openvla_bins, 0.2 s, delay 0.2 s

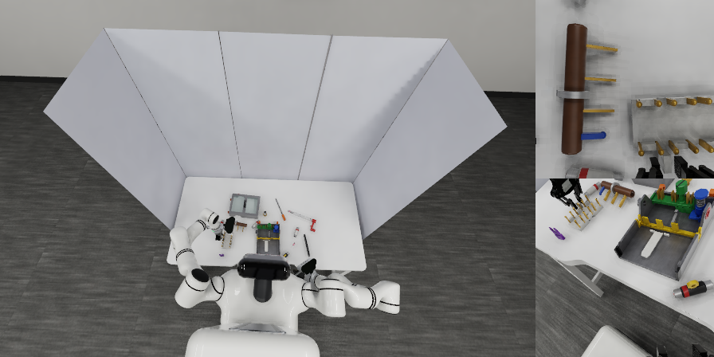R 138 517 1317, -48 16 86, 80 -33 51, 32. L -291 354 1491, -2 50 87, -11 86 -50, 22. Camera 1504, 1 -50 -87

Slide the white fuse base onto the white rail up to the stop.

128 128 128 128 128 128 129 128 129 130 128 129 127 0
